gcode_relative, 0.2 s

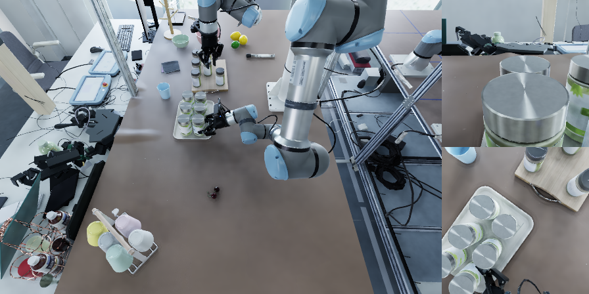R 458 148 340, 0 0 -100, -81 -58 0, 36. L 524 308 50, 91 1 -42, 1 -100 -1, 66. Camera 363 1110 1018, 3 -57 -82, -100 -4 -1

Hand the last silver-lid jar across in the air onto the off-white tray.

T1 G91 G1 X-4.7 Y-6.7 Z4.9 A-0.3 B0.1 C6.3 S35.7
T2 G91 G1 X0.6 Y0.1 Z-1.2 A0.0 B0.0 C0.0 S26.3
